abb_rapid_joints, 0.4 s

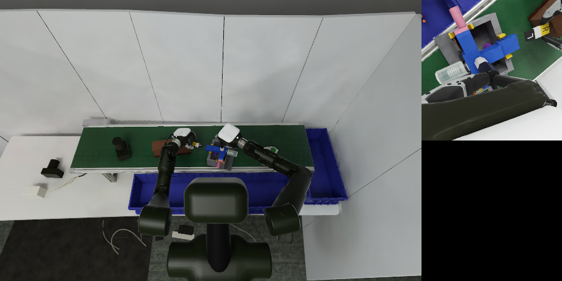R joints -43 -37 54 -13 -46 11 21, 459 -34 187, 19 24 -95, 57 76 31, 5, tips -4 132 167, -7 157 171, -15 118 112, -34 121 109, -54 124 107. L joints -27 11 -3 11 58 1 -44, 504 126 92, -12 -47 -87, 97 -25 0, 24, tips 6 132 166, 8 176 171, 20 125 109, 38 127 108, 58 129 106. Camera -161 9 1270, 51 2 -86, -1 -100 -2
T_ROB_R: MoveAbsJ [-43.0,-36.9,53.8,-12.8,-46.5,11.4,20.7], vmax, fine, tool0;
T_ROB_R: g_MoveTo 5.1;
T_ROB_R: Set_thumb [-3.6,132.1,166.7];
T_ROB_R: Set_index [-6.7,157.2,171.3];
T_ROB_R: Set_middle [-14.9,118.4,111.5];
T_ROB_R: Set_ring [-34.2,120.8,109.1];
T_ROB_R: Set_little [-54.0,123.7,107.4];
T_ROB_L: MoveAbsJ [-26.7,11.3,-2.5,10.6,58.0,1.3,-44.0], vmax, fine, tool0;
T_ROB_L: g_MoveTo 24.3;
T_ROB_L: Set_thumb [5.7,131.8,165.6];
T_ROB_L: Set_index [7.9,175.9,170.8];
T_ROB_L: Set_middle [19.5,124.9,108.6];
T_ROB_L: Set_ring [38.2,126.6,108.4];
T_ROB_L: Set_little [57.7,129.1,105.7];

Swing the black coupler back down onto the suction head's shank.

T_ROB_R: MoveAbsJ [-42.3,-36.9,54.3,-12.3,-46.3,11.1,20.6], vmax, fine, tool0;
T_ROB_R: g_MoveTo 3.2;
T_ROB_R: Set_thumb [-3.6,131.9,166.8];
T_ROB_R: Set_index [-6.8,157.3,171.3];
T_ROB_R: Set_little [-53.9,123.7,107.3];
T_ROB_L: MoveAbsJ [-26.2,10.2,-3.2,9.7,58.8,1.7,-44.1], vmax, fine, tool0;
T_ROB_L: g_MoveTo 0.0;
T_ROB_L: Set_thumb [5.7,131.3,165.9];
T_ROB_L: Set_index [7.8,175.7,170.8];
